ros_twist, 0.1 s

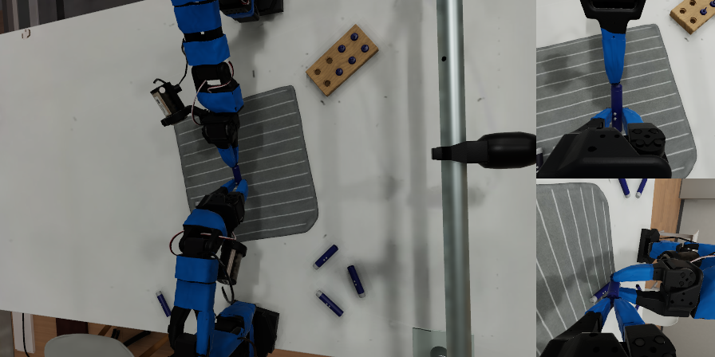R 1 -5 118, 0 87 -49, -6 49 87, 4. L -10 31 90, 0 -50 -87, -100 0 0, 12. Camera -263 -25 665, 34 7 -94, -94 -1 -34

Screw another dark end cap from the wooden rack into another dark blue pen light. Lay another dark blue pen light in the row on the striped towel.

right_twist: {linear: {x: 0.011, y: 0.004, z: 0.000}, angular: {x: 0.00, y: 0.65, z: -0.38}}
right_gripper: {position: 0.000}
left_twist: {linear: {x: 0.000, y: 0.000, z: 0.000}, angular: {x: 0.00, y: 0.00, z: 0.00}}
left_gripper: {position: 0.000}
